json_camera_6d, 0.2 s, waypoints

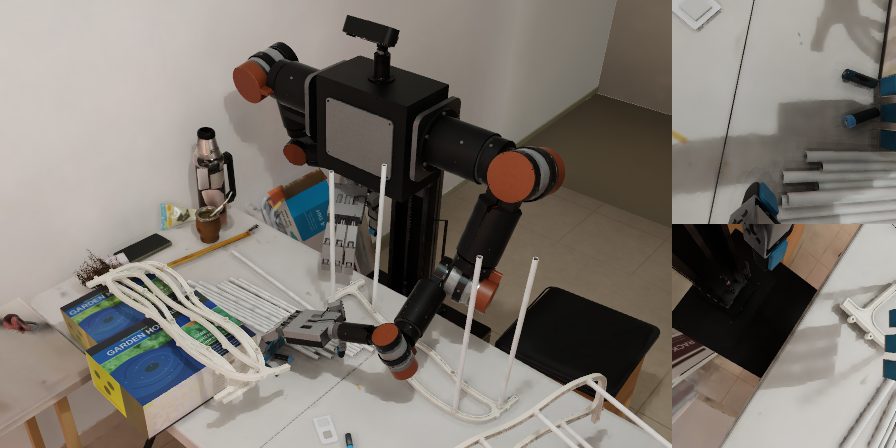R 72 52 2190, 9 67 73, 71 -56 43, 142, tips -102 -34 149, -166 -203 125, -134 -219 125, -105 -236 124. L -44 336 1879, 18 88 44, -98 15 11, 141, tips -104 37 147, -154 200 130, -125 218 128, -94 233 127. Camera 1380, 0 -83 -56
{"right": {"position": [0.072, 0.052, 2.190], "rotation": [-0.703, -0.477, 0.527, 0.705, -0.564, 0.430], "gripper": 0.142, "thumb": [-0.102, -0.034, 0.149], "index": [-0.166, -0.203, 0.125], "middle": [-0.134, -0.219, 0.125], "ring": [-0.105, -0.236, 0.124]}, "left": {"position": [-0.044, 0.336, 1.879], "rotation": [-0.034, 0.451, -0.892, -0.983, 0.146, 0.111], "gripper": 0.141, "thumb": [-0.104, 0.037, 0.147], "index": [-0.154, 0.200, 0.130], "middle": [-0.125, 0.218, 0.128], "ring": [-0.094, 0.233, 0.127]}}

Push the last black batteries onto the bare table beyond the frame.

{"right": {"position": [0.072, 0.052, 2.190], "rotation": [-0.703, -0.477, 0.528, 0.705, -0.564, 0.429], "gripper": 0.142, "thumb": [-0.102, -0.034, 0.149], "index": [-0.166, -0.203, 0.125], "middle": [-0.135, -0.219, 0.125], "ring": [-0.105, -0.236, 0.123]}, "left": {"position": [-0.033, 0.341, 1.872], "rotation": [-0.002, 0.452, -0.892, -0.983, 0.164, 0.085], "gripper": 0.142, "thumb": [-0.104, 0.037, 0.147], "index": [-0.154, 0.200, 0.130], "middle": [-0.125, 0.218, 0.128], "ring": [-0.094, 0.233, 0.127]}}
